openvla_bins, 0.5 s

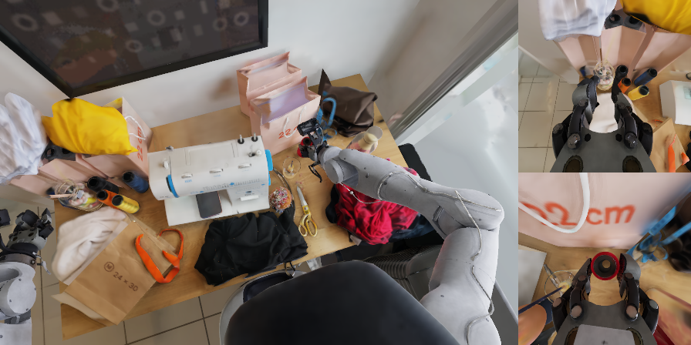R 177 -108 1003, -33 -37 87, 89 -43 15, 46. L -612 118 741, -25 -64 73, 96 -27 9, 21. Camera 1015, 0 -32 -95

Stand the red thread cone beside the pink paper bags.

128 130 137 128 128 128 15 128 128 128 128 128 128 47
